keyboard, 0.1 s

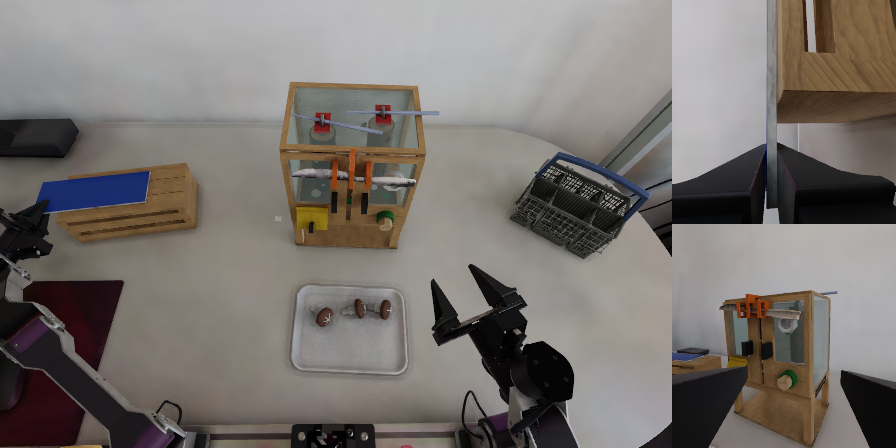R 210 578 246, -38 0 93, 92 4 38, 77. L -708 739 506, 23 1 97, 0 100 -1, 6. Camera 848, 1 85 52, 100 -1 0

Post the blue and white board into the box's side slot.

L> d1 r10 s2 x6
